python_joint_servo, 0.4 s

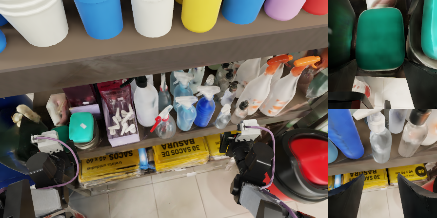R joints -15 82 15 47 -21 -7, 346 -262 77, 94 13 -31, 13 -99 -1, 57. L joints 26 83 2 57 5 5, 268 346 21, 85 31 -42, 33 -94 -5, 80. Camera 20 -30 816, 49 1 -87, 6 -100 2
right.servo_j([-0.263, 1.424, 0.263, 0.818, -0.374, -0.121])
right.gripper.move(0.057)
left.servo_j([0.446, 1.456, 0.036, 0.986, 0.081, 0.089])
left.gripper.move(0.080)

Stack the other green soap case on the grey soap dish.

right.gripper.move(0.058)
left.servo_j([0.444, 1.449, 0.051, 0.981, 0.071, 0.080])
left.gripper.move(0.081)
